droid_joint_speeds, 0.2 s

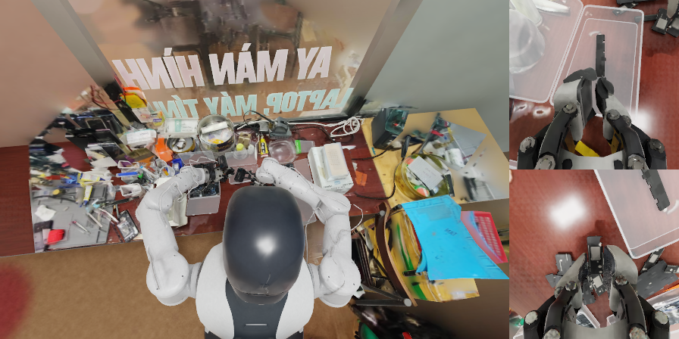R joints -17 -73 7 -73 -28 -17 68, 460 -1 54, 9 25 -96, 96 -27 2, 17. L joints 10 -61 39 -50 23 -33 34, 529 124 46, 30 -84 -46, -94 -34 0, 0. Camera 13 7 1237, 41 0 -91, 1 -100 1

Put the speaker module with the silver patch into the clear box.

[-0.08, 0.09, 0.12, -0.04, -0.03, 0.53, -0.08, 0.99, 0.00, 0.00, 0.00, 0.00, 0.00, 0.00, 0.00, 1.00]
